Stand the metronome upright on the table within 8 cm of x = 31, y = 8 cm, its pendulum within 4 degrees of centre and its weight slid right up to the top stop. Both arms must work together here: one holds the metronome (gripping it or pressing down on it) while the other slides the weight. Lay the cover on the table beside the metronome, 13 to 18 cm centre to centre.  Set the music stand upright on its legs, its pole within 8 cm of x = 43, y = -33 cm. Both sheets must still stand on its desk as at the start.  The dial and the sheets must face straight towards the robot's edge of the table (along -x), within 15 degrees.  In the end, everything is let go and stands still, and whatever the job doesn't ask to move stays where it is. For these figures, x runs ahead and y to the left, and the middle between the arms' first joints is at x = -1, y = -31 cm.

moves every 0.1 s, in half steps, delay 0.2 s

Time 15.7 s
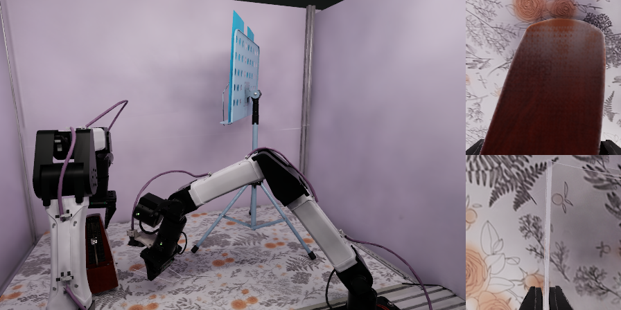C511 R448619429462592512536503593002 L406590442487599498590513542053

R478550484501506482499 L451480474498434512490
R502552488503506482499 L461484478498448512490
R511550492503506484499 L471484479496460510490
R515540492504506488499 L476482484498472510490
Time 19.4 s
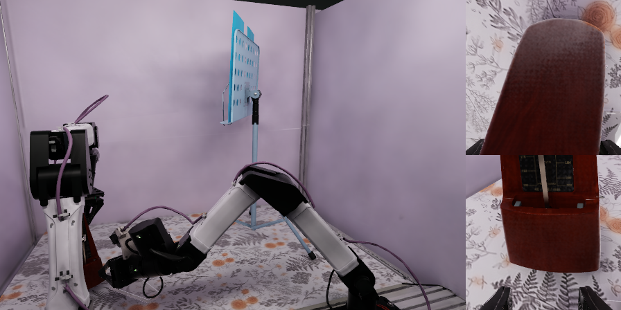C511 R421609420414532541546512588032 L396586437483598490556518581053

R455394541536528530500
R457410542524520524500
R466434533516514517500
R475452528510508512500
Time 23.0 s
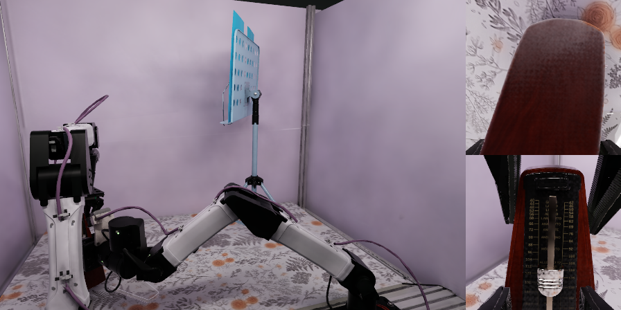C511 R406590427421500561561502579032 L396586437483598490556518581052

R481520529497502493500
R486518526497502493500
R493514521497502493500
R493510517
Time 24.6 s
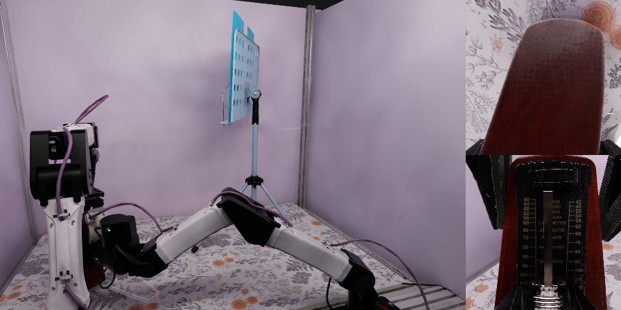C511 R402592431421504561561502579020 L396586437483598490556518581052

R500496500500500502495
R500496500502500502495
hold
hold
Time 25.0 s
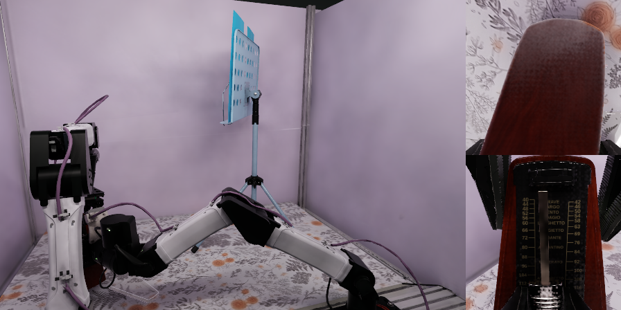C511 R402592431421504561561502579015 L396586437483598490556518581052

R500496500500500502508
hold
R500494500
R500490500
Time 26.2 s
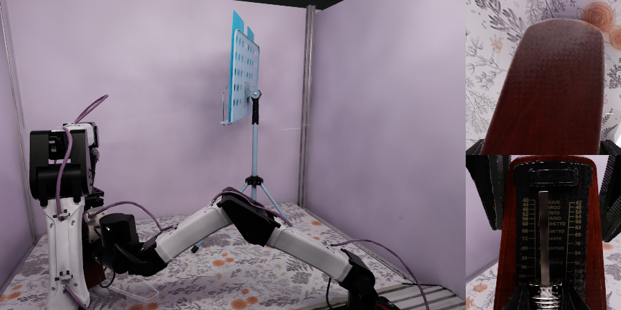C511 R401592432421505561561502579015 L396586437482598491556518581052

R506424501499500506500
R506422499499500508500
R508422501501500508500
R508424501501500508500
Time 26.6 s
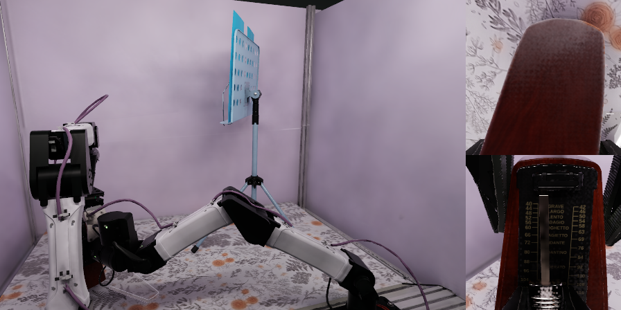C511 R401592432421506561561500579015 L396586437482598491556518581052

R508424501500500510500
R508424499500500510500
R508424499500500510500
R508426499500500510500
R506434501501500508500
R504454501499500506500
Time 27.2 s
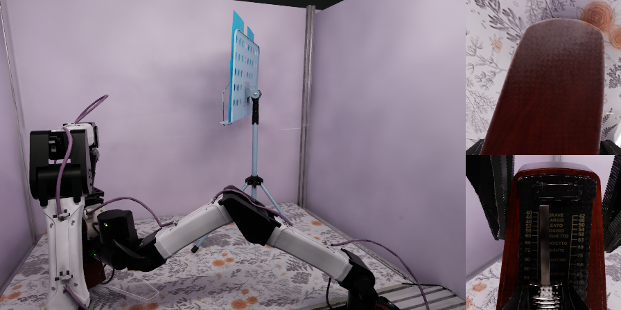C511 R401590432421506561561500579015 L396586437483598491556517581052

R502482500
R500494500
R500494500
R500494500
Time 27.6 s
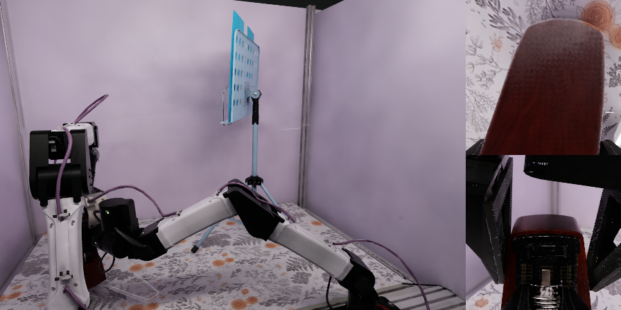C511 R402583432421505561561502579015 L397586437483598491556517581052

R500494500
R500494500
R500494500
R500494500
R500494500
R500494500
R500494500
R500494500
R500494500
R500494500
R500494500
R500494500
R500496500
R500496500502500502528
R500496500502500502528
R500502500500500500518
R500528500501500492500
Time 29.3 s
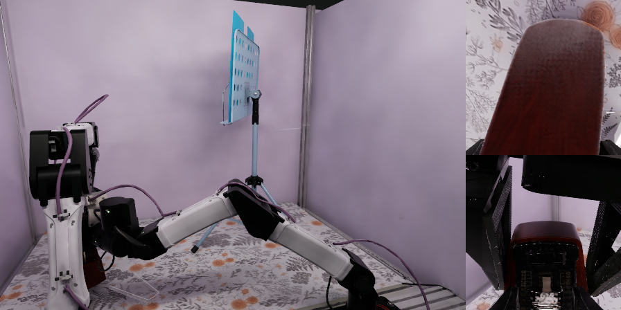C511 R402581432421502561561504579033 L396586437483598491556518581052

R498536500502500490500 L502502498
R498536500502500490500 L503502496
R498536500502500490500 L503502496
R498536500500500490500 L503502496
R503534496502500490500 L503502496
R505534493502500490500 L503502496
R514534486504500488500 L503502496
R522528479504500488500
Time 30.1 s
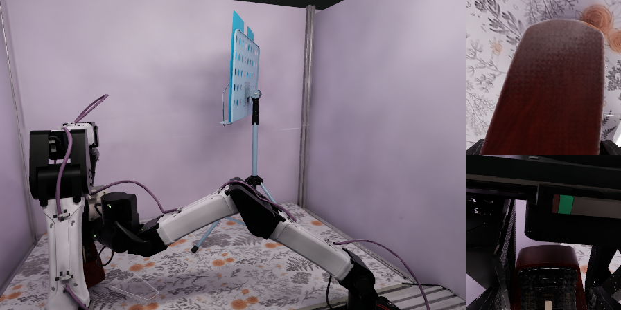C511 R402578432421501561561505579042 L396586438482598492556517581052

R542510478506504491500 L502502498500504498490
R556484477507508497500 L502504500500510498490
R580460491508516501500 L504504503500524498490
R596450507508524503500 L505500507502538498490
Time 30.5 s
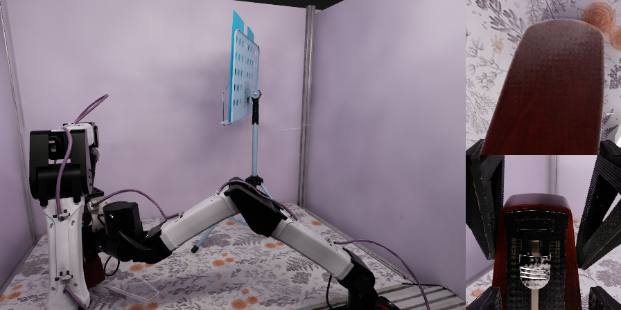C511 R405586432421506562562500579042 L396586437482598490556518581052

R617452539506534503500 L506498511506554499490
R632456564504544503500 L506494515510564500490
R643462580504550503509 L505486517514570500490
R649466593504554503509 L505476519516572503490
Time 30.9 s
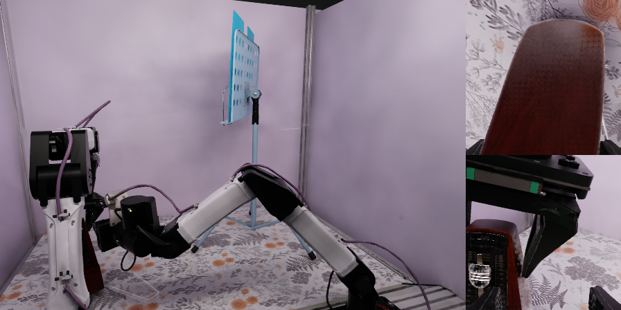C511 R419580433427505569569497573042 L397590436484598488568520570052

R654470602502556500510 L505478521516564503490
R656474604502556498505 L504484523516556503490
R656476598500556498507 L504490523516542503490
R655480592501554496505 L505492521516530503490
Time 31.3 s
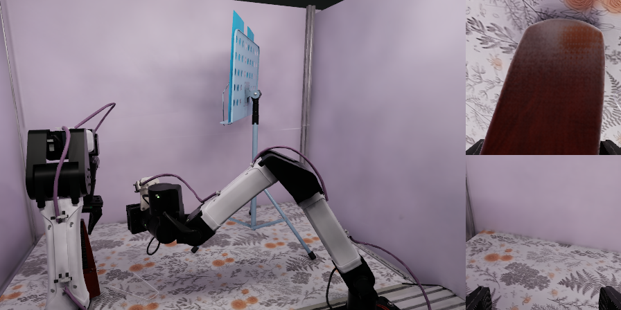C511 R440573445445502583583498555053 L397591435483598493586519548052

R654484589501554496507 L505498519514520500490
R654488589499554494505 L505504521512514500490
R652492587499554492508 L505508521512510500490
R652494585498554489505 L505512521510508500490
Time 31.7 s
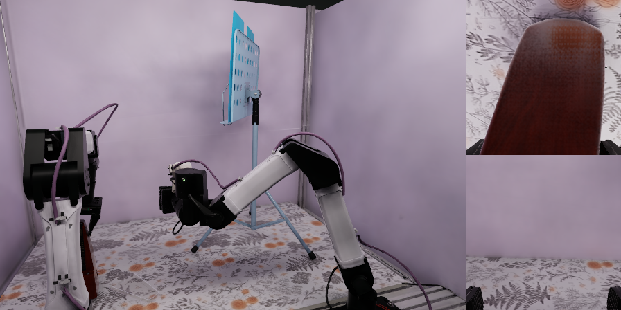C511 R463566460468501595595501532062 L398591435481598496591519537052

R653498583498552488507 L504514523510508500490
R651502583496552485505 L504516523511506498490
R645506582495550483508 L504514523509506497490
R637508581493548483505 L504514525509506497490
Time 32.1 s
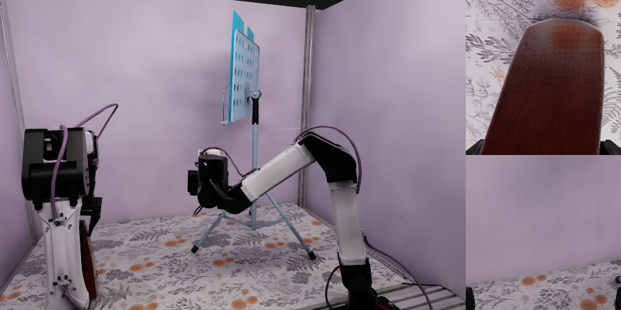C511 R486559475494499600600505507071 L398591434481598498591519537052

R617516577491544480507 L504514525509506497540
R601522575489540480505 L504514525509506497540
R572528566489532480506 L504514523509506497532
R549524559489524482500 L503508519506506499500
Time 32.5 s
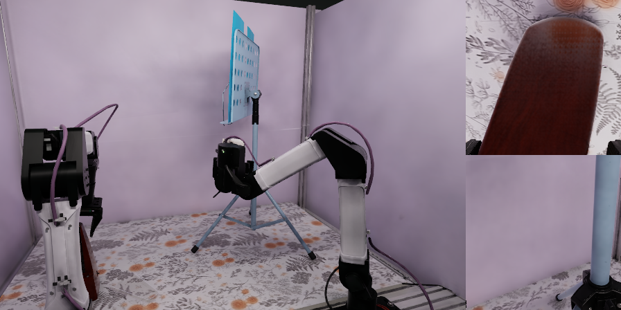C511 R505554488516498599599507484078 L398592434481598498591519536062

R521522544490516484500 L504498513
R501526535490512486500 L503488509
R488538522488506484500 L502468502
R487544516489504482500 L500450500502500498500
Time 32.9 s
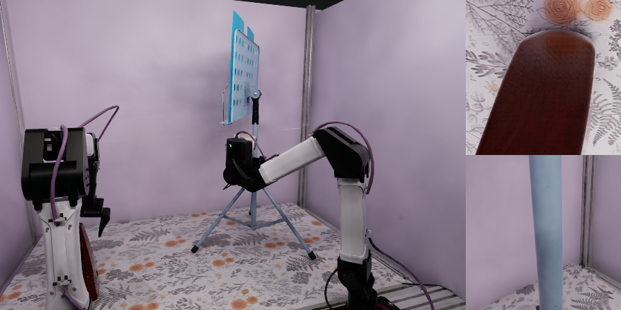C511 R517553497531499595595506469084 L398593437481598502592517535093

R490542511488504484500 L501420494509502497500
R491538509488504484500 L503402480511504496500
R491538509490502484500 L507388467519506493500
R491538509488502484500 L509374457528506490500
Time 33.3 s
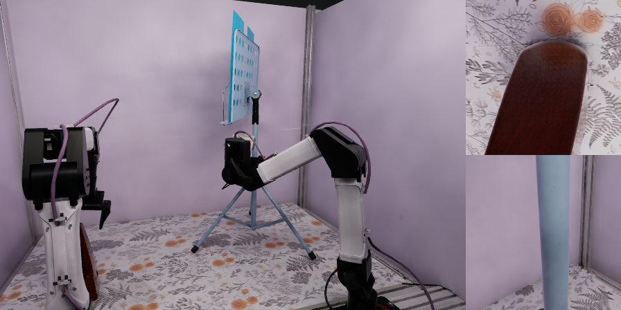C511 R517553499532499595595505468084 L398587440481598507593516534093

R491534507490502486500 L506374448534506489500
R495522503493502491500 L506382448534506489500
R500506502 L509412459528506490500
R502496500 L509436469520506491500
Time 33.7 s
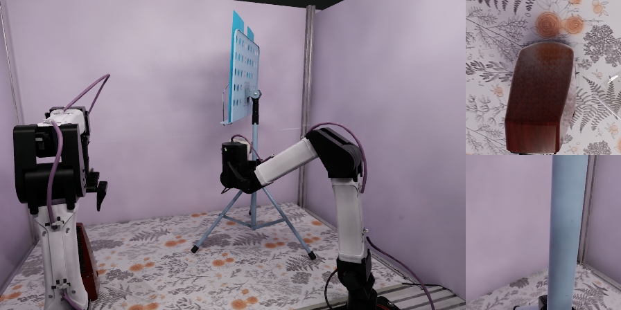C511 R516558500532501595595498468084 L399572436486597519595508532093

R502494500 L507460481511504494500
R500496498 L504470486509500495500
L502474486507498497500
L500476486506498499500
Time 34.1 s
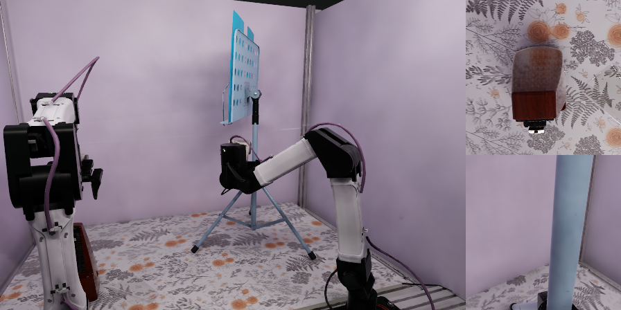C511 R516558500533501594594497467084 L400565433490595528596502529093

L498476486506496499500
L496476485506496501500
L498476488
L499482492
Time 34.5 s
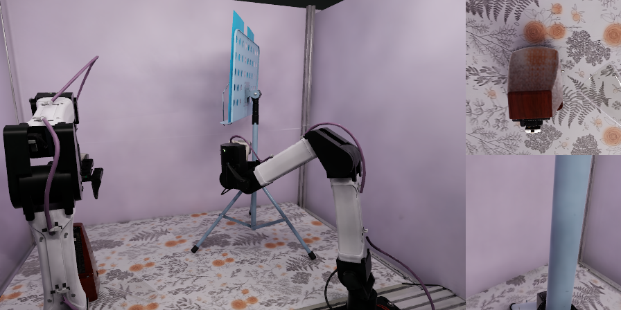C511 R516558500533501594594497467084 L400565433491595529596500529093

L501490496
hold
L498504502
L497504504
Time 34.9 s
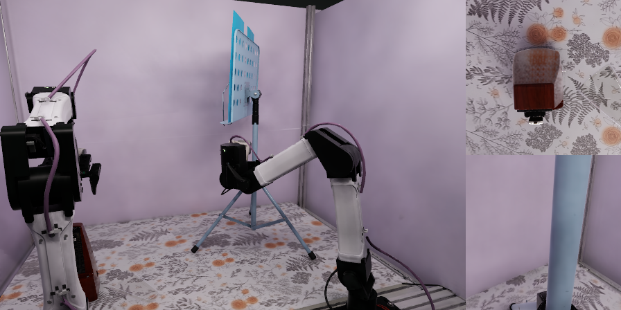C511 R516558500533501594594497467084 L400562431490594531596500530093

L497504504
L499504504
L499504504
L497504504
L499504504
L499504504
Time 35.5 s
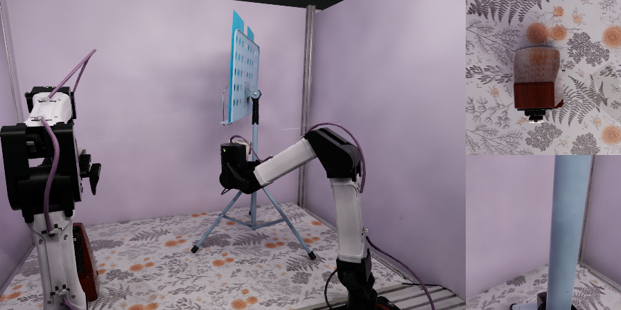C511 R516558500533501594594497467084 L400562431490594531595500530093

L499504504
L500504502
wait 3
R505500507
R510500512
R520500526500502500500
R528500539
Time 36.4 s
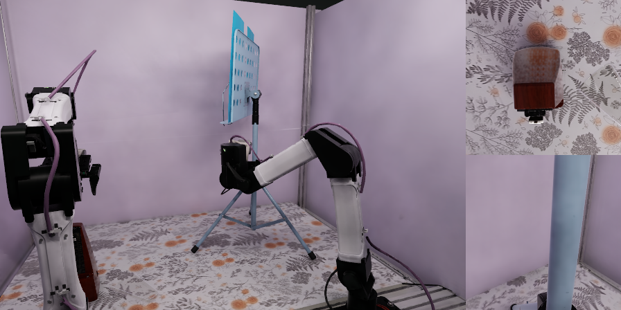C511 R516558500533501594594497467084 L400562431490595531595500530093

R531500549498502498488
R527500557498500498488
R514500553498496500483
R502502549498494498490
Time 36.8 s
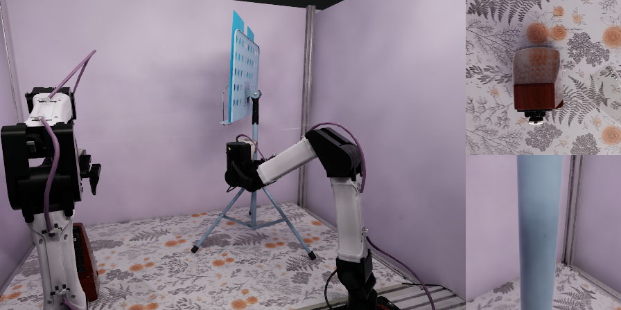C511 R523558505538501592592498462076 L400562432490595531595500530093

R492508537498492498488
R487510528496494497493
R483508520496494497500
R484502514498494498500
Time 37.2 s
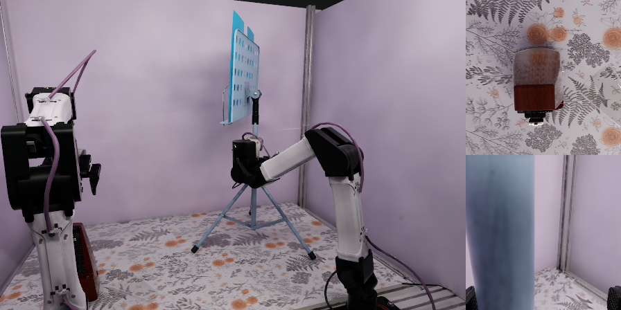C511 R527557511540501592592498460059 L400562432490594531595500530093

R486502512498494498500
R486506510498494498500
R486506510498494498460
R487506508498494498460
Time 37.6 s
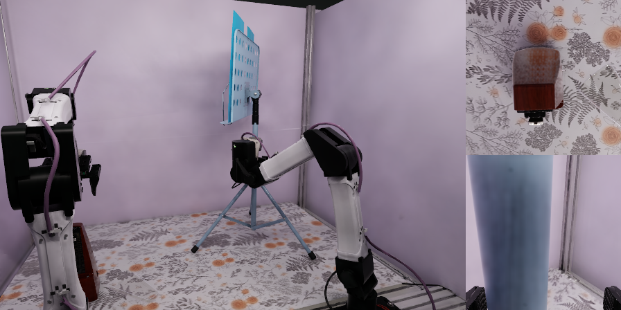C511 R526557512539501592592498461057 L400562432490595531595500530093

R489504508498496498460
R498504502498502498482
R498504502497502495484
R500504502497502495484
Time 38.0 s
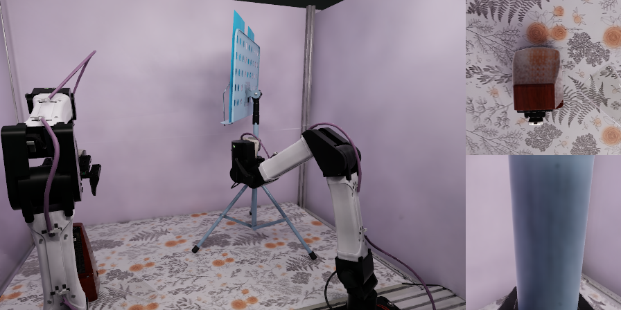C511 R524557513536501593593500464018 L400562432490595531595500530093

R502504502497502495484
R502506500
R502506500
R500498498498500500490
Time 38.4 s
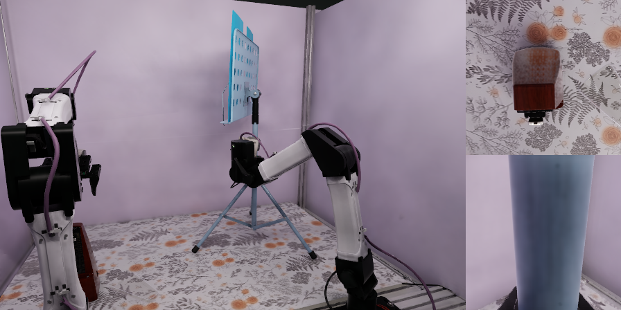C511 R524557513536501593593499464018 L400562432490595531595500530093

R502492500500500502490
R502478498501500506490
R502464498504500511490
R503450496504500513490
R503436496504500511490
R507422495505500509490
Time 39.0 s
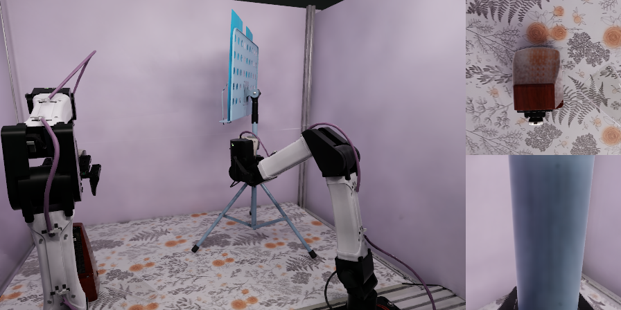C511 R524557514536502593593499464018 L400562432490595531595500530093

R509412493507502507490
R512410490509502509490
R512406488512502512490
R514412486516502517490
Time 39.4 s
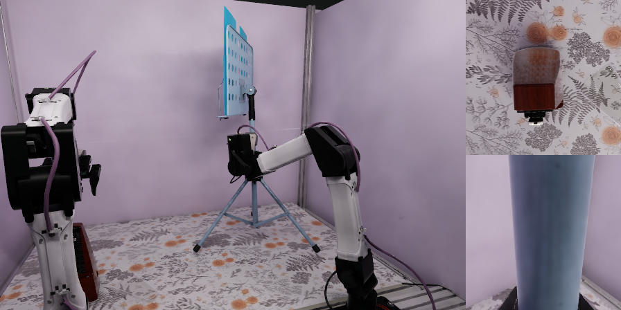C511 R523554515536505593593492464018 L400562432490595531595500530093

R516418486519502519490
R519420485521504524490
R519420485523504524490
R519420485523504524490
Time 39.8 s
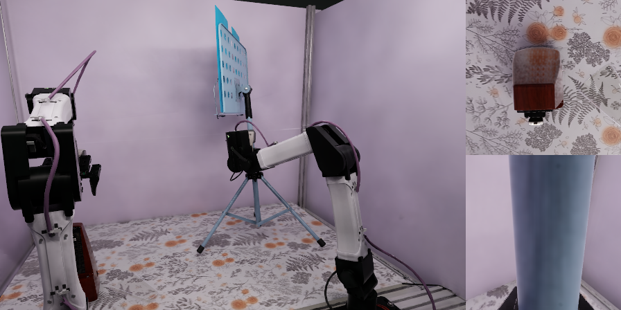C511 R522553516536507593593487465018 L400562432490595531595500530093

R519422485523504524490
R519422485523504524490
R516424486522504526490
R516428486522502526490
R514436490521502524490
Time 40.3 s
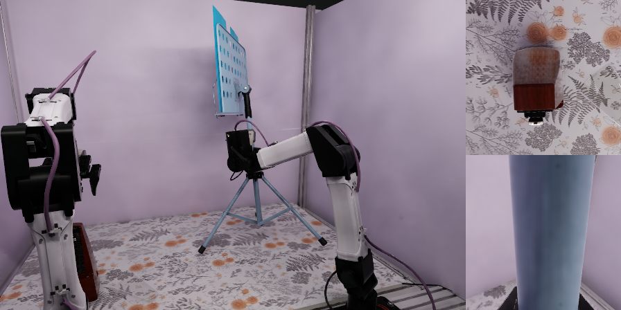C511 R523552515536507593593486465018 L400562432490595531595500530093

R507456493517500521490
R500482500512500514490
R491506505503498507490
R489522508496496497490
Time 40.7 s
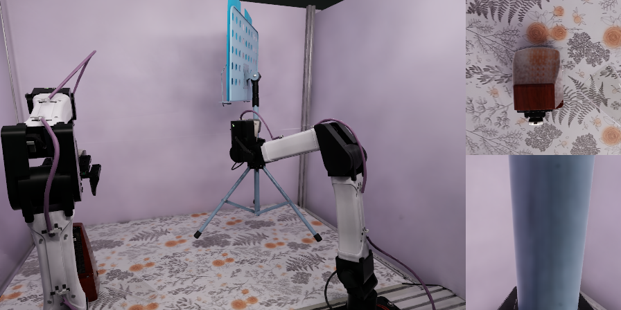C511 R525541513538502592592499462018 L400562432490595531595500530093

R487528508491494491490
R489528508492494489490
R489528508492496489490
R487528506492492489490
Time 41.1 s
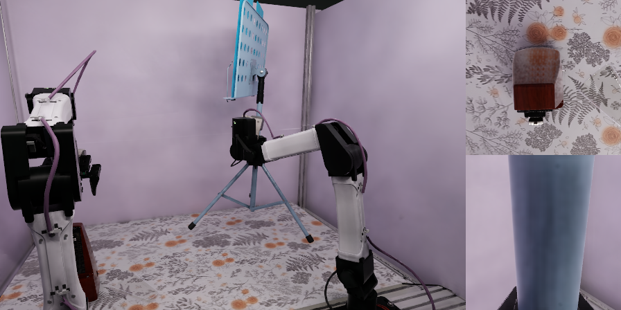C511 R526539513539500592592506461018 L400562432490595531595500530093

R485528506491490491490
R479528503491484491490
R478528498491478491490
R473528494493468491490
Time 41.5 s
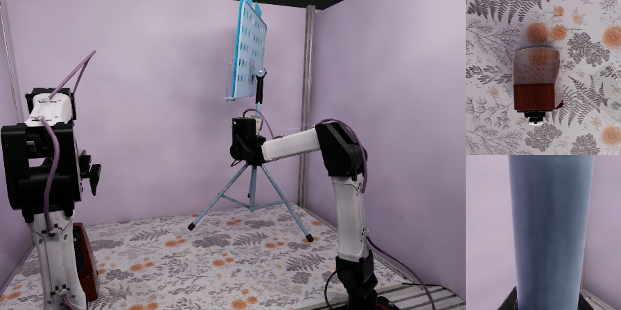C511 R525540513536500593593505464018 L400562432490595531595500530093

R470524487493462493490
R465510480497452495490
R463492476500446502490
R460482471503440507490
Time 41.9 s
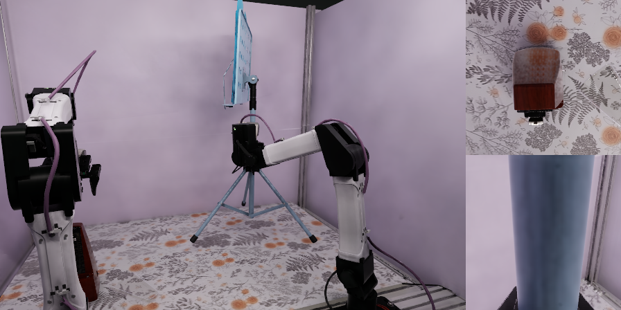C511 R520546514523504597597498477018 L400562432490595531595500530093

R456478471505438509490
R452480472505436509490
R450484474505434509490
R448488471505434509490
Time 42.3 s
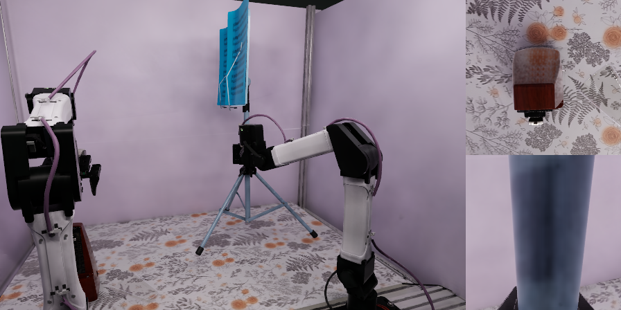C511 R514547511495507600600498505018 L400562432490595531595500530093

R447488467505432509490
R443482465504430511490
R441474462506430511490
R442466458508430513490
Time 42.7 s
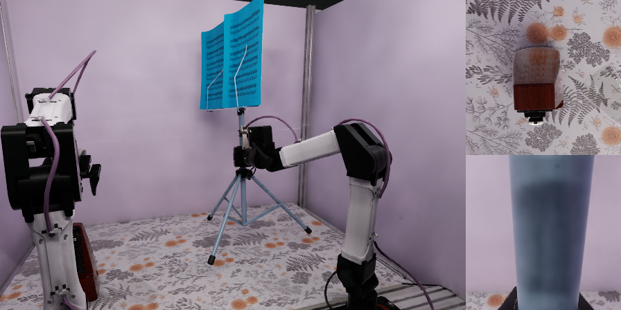C511 R508550509471510595596500530018 L400562432490595531595500530093

R444462457510430516490
R442460454510428516490
R442462454510428514490
R440464456510428514490
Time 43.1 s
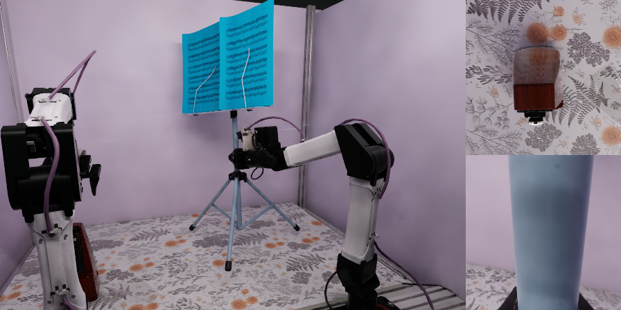C511 R501552507443514581582503557018 L400562432490595531595500530093

R436464459510428514490
R433464465512426514490
R435458465512426514490
R438454460514426514490
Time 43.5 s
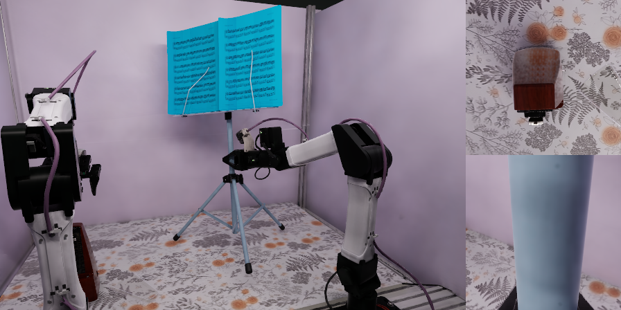C511 R496553502421514560561509579018 L400562432490595531595500530093

R438454456514426514490
R442458454514426514490
R446464455512426512490
R454470456513432510490
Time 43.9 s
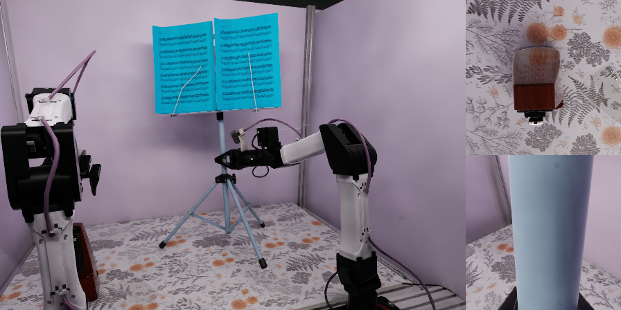C511 R487553500405511530531513594018 L400562432490595531595500530093

R460476457511436508490
R470484461509444506490
R475490466507452505490
R482504471506462503490
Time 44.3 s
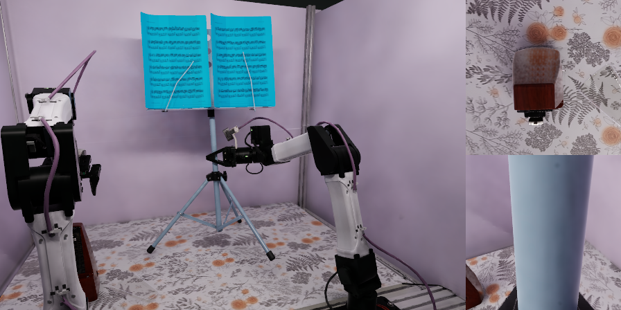C511 R480551497400507504505513599018 L400562432490595531595500530093

R487516478504470501490
R490528484504478501490
R494532489504486501490
R495538491504490501490
